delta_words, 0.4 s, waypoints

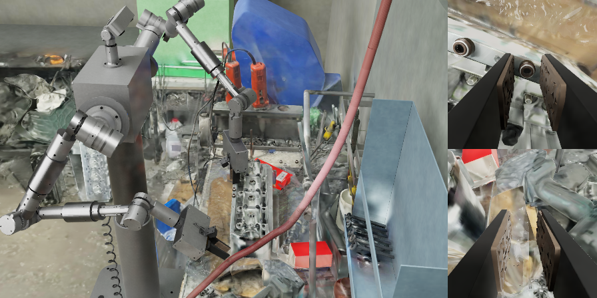R 1 1144 1128, 78 62 -6, -10 2 -99, 19. L 39 1147 1493, 0 100 -1, -29 1 96, 19. Camera 1301, 0 56 83, 100 0 0

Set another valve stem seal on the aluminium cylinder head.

R right 0 open 1 L right 2 up 42 away 1 close 1
